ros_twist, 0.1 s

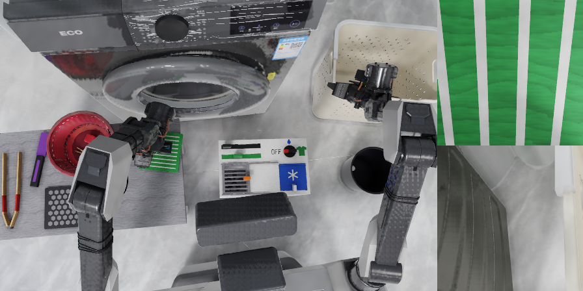R 503 -383 409, 58 25 -78, -14 -91 -39, 31. L 390 238 414, 9 36 -93, -97 24 0, 80. Camera 196 25 1400, 17 -2 -99, -14 -99 0

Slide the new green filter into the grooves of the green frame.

right_twist: {linear: {x: -0.112, y: 0.257, z: 0.016}, angular: {x: 0.72, y: 0.06, z: 0.33}}
right_gripper: {position: 0.032}
left_twist: {linear: {x: -0.008, y: -0.085, z: 0.000}, angular: {x: 0.02, y: -0.01, z: -0.22}}
left_gripper: {position: 0.080}
